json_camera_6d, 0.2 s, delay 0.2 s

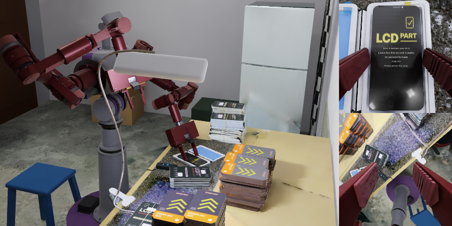R -123 -36 1485, 28 93 22, -87 34 -35, 44. L 103 209 1872, 34 94 -4, -73 24 -64, 69. Camera 865, 0 -94 -34
{"right": {"position": [-0.123, -0.036, 1.485], "rotation": [0.403, 0.100, -0.910, -0.873, 0.341, -0.349], "gripper": 0.044}, "left": {"position": [0.103, 0.209, 1.872], "rotation": [0.589, -0.248, -0.769, -0.734, 0.236, -0.637], "gripper": 0.069}}

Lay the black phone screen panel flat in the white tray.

{"right": {"position": [-0.123, -0.036, 1.485], "rotation": [0.403, 0.100, -0.910, -0.873, 0.341, -0.349], "gripper": 0.044}, "left": {"position": [0.102, 0.212, 1.872], "rotation": [0.588, -0.247, -0.771, -0.735, 0.235, -0.636], "gripper": 0.058}}
